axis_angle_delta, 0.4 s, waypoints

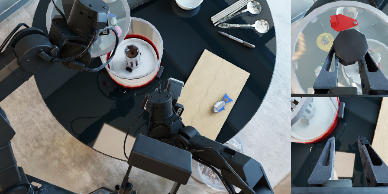R 393 17 143, 65 17 -74, 6 -98 -18, 32. L 472 254 382, 71 34 -62, 42 -91 -1, 26. Camera 239 19 960, 15 6 -99, 34 -94 0

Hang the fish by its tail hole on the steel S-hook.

right position: 1.3 -4.9 -1.8; rotation: -0.06 0.83 -0.56 11.1; gripper: 3.4
left position: 0.0 0.0 0.0; rotation: -0.03 -0.11 0.99 0.1; gripper: 0.0
